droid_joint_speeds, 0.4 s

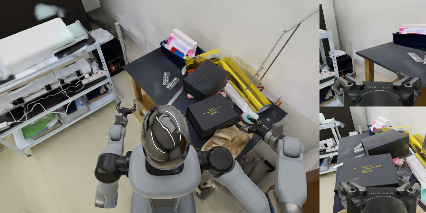R joints -149 51 111 119 62 -26 -50, 279 -470 256, 77 34 -53, 33 -94 -12, 96. L joints 85 -77 -34 -116 -12 25 4, 543 226 105, 95 -13 -27, -14 -99 -2, 102. Camera -198 20 1214, 53 -2 -85, -4 -100 -1

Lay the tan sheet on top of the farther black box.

[-0.09, 0.07, -0.08, -0.12, 0.14, 0.04, -0.09, 0.09, 0.00, 0.00, 0.00, 0.00, 0.00, 0.00, 0.00, 0.00]
